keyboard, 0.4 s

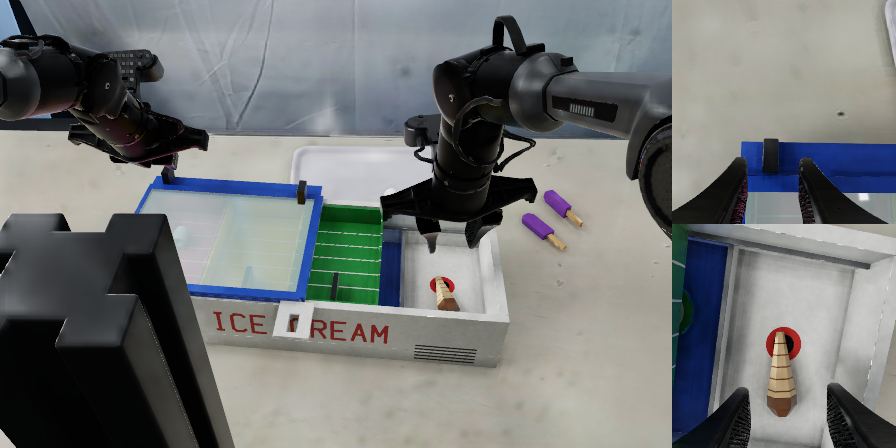R 133 470 506, 5 98 19, 99 -7 10, 40. L -230 452 639, 7 83 56, 99 -1 -10, 27. Camera 592, 0 66 75, 100 0 0

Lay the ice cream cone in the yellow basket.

R> d4 f2 s11 k2 l1
